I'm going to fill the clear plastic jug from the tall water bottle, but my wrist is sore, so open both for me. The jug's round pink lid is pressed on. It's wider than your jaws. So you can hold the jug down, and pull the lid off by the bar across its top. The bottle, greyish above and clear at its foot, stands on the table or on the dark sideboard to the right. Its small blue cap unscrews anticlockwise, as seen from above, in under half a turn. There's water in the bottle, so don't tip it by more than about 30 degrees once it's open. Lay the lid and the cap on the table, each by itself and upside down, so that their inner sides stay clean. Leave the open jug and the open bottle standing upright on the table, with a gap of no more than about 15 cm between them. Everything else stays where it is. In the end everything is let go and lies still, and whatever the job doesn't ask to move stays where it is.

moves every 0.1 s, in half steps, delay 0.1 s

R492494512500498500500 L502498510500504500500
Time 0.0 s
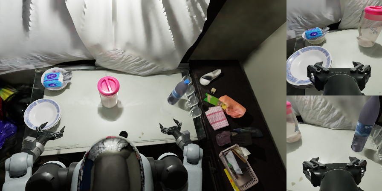C563 R572760337473558577595502532102e576717191 L403758325517559579598501478102e408707179

R486488522500494500500 L504498521501510498500
R473476540501490498490e564508538 L507496538503518497490
R465470552501486498490e584508553 L506496549503522497490e404498551
R464472550501486498493 L505496546503520497493e407488550
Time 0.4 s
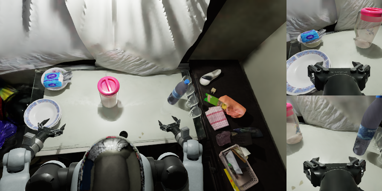C563 R567757343469559575593502537094e584718197 L405756332527557578594500467094e398709185

R465472548501488498490 L506500545501520498490
R460470550500490500491e591484565 L513498550502522496491
R456466555503488499493e626446577 L515494555503524497494
R472486527500490496500 L506500531501514498500e445484543
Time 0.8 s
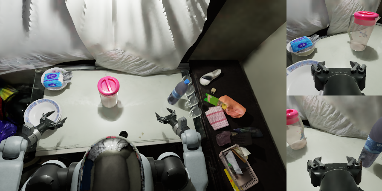C563 R559750354463558573590502544085e600717210 L408755342541555573588499452084e382708197

R471490524497492497491 L507500534501514498491e445478550
R459478536498494499491e583450579 L518500543501520498491
R452470544499490497494e591438600 L520494557503524497493
R468484523499492497500 L510500535501514498500
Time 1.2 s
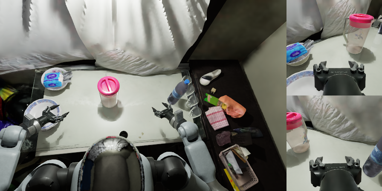C563 R551747360460559570588502548076e616708224 L412754351552553568580498440076e370705209

R468482523500494496491 L510500535501512498490
R453478531497496497491e547460589 L527496547502520496490
R441466537499494497494e553446612 L527492561503524497493e446470601
R464480521501494498500 L510500535501514498500e467476562
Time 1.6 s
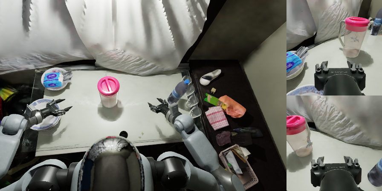C563 R543743366459561568587502550068e626700240 L418752360561550561571498430066e362703224

R463480518499496497491 L513502534500512500490
R450478523497498497491e529438601 L533498548501520498490
R438466529500496496493e517464609 L536490560503524497493
R467482516500496496500 L514498537503512499500
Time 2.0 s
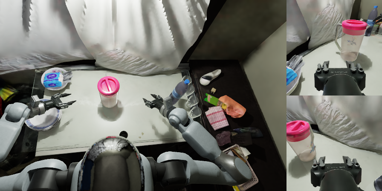C563 R535739370460564566586501551059e630693257 L424751369570548553561498421057e357701240

R457474518500498500491 L518500537502510501490
R446476517496500498491e495492590 L536496547501518498490
R433466522499500497494e488484609 L543488559502520496493
R459476517 L522496539501510498500
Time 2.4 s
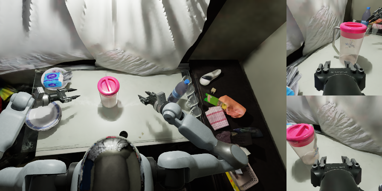C563 R525735373461566565586502551050e629693272 L430750377576547545551499414047e359707254

R455476512501500498492 L526496536502510496494
R444478512497502497492 L539498544501516498494
R424468512496500498495e460504607 L550490555503518497500
R454478510 L525492538501510498500
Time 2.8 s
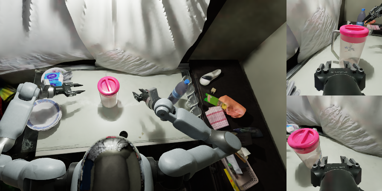C563 R514731375463568563587501549043e624693289 L438749386581546537542499409042e365713268

R455478508501502498500 L526496534501508498500
R445480506497506497500e451502588 L540498542501514498500
R421472504496504498500e437490605 L557492550502518496500
R455480508 L528496535501508498500
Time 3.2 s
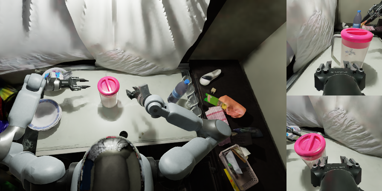C563 R504727376467570563589501546043e615693305 L446748393585544529533500405042e371716281

R453482503498502499500 L526496529501506498500
R443482500495508498500e438474579 L537498534501512498500
R424474498496506498500e423460592 L550492540501514498500
R457480503 L525498527500506500500e516482542
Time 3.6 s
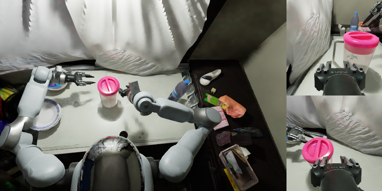C563 R493724376470572563591501542043e605690319 L454747400587543523525500403042e377716292

R462486501499504497500 L510500516500502500500e501482522
R463490499497506497500e453456547 L506504511499502502500
R453486496498504499500e455444546 L510498511500504500500
R471486502 L512498508
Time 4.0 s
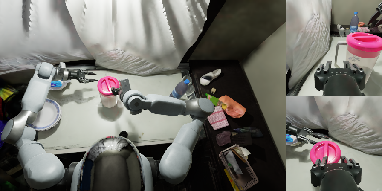C563 R485721375473573562592501539043e595683329 L457746402588543521523500403042e380714298

R476490500499502497500 L506500507
R480494500e478454521 L505500504e496484509
R482494501498502499500e484442517 L505500502e492482507
R490494502 L497502501
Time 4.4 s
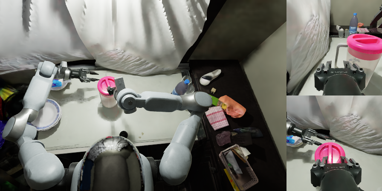C563 R481720375475575562593500537043e590676333 L458746403588543520522500403042e380713299

R487494501500502500500 L497502501
R487496499e484452510
R487496499498502499500e485438509
R494492504 Le492486503
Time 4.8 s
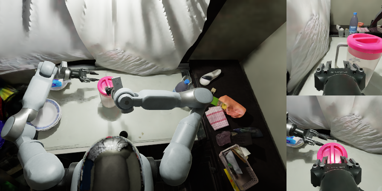C563 R479720374476575561593501536043e588669335 L458746403588543520523500403042e379712299

R492496503 Le492486503
Re495484502 L496502500
Re497484501
hold
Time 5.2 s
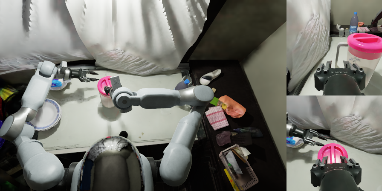C563 R478719375476575561593500536043e587665335 L457746404588543521523500403042e379711300

hold
hold
hold
hold
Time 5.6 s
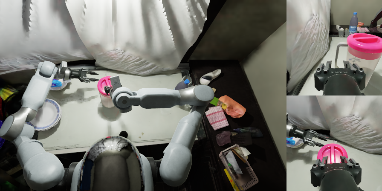C563 R478719375476575561593500536043e587664335 L458746403588543520522500403042e379711300

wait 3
L508504501501502498495
L514506502501502498495
L531514503498500499490
L543520506500500500493
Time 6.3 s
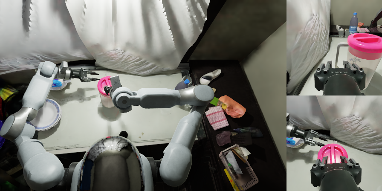C563 R478719375476575561593500536043e587664335 L460747405588542521523501403035e380711301

L533516500500502500495
L529514500
L527514503
L534516502
